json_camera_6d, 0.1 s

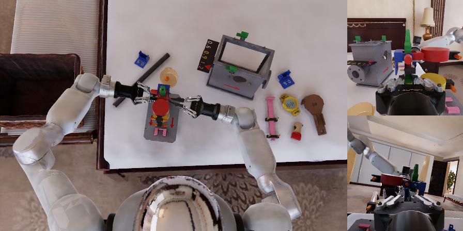R -10 -58 1174, -97 -24 -6, 23 -97 13, 10. L -45 -72 1211, 98 16 14, -11 95 -30, 16. Camera 1278, 1 -31 -95
{"right": {"position": [-0.010, -0.058, 1.174], "rotation": [0.085, -0.111, -0.990, 0.226, -0.966, 0.127], "gripper": 0.010}, "left": {"position": [-0.045, -0.072, 1.211], "rotation": [0.182, -0.276, -0.944, -0.109, 0.948, -0.299], "gripper": 0.016}}

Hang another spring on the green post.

{"right": {"position": [-0.010, -0.056, 1.182], "rotation": [0.085, -0.112, -0.990, 0.225, -0.966, 0.128], "gripper": 0.000}, "left": {"position": [-0.045, -0.072, 1.211], "rotation": [0.183, -0.277, -0.943, -0.110, 0.948, -0.299], "gripper": 0.000}}
